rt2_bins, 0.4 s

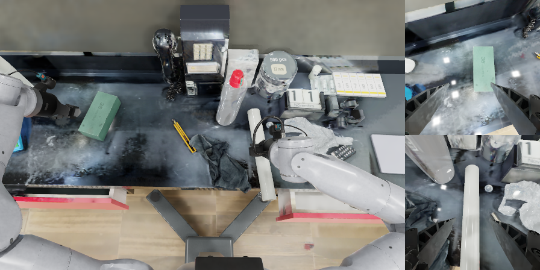R 390 -155 74, 41 4 -91, 10 -99 0, 65. L 475 466 145, 33 -9 -94, -29 -96 -1, 82. Camera 114 43 899, 35 0 -94, 1 -100 0

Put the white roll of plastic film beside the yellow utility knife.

0 128 130 108 128 128 128 54 128 128 128 128 128 128 0
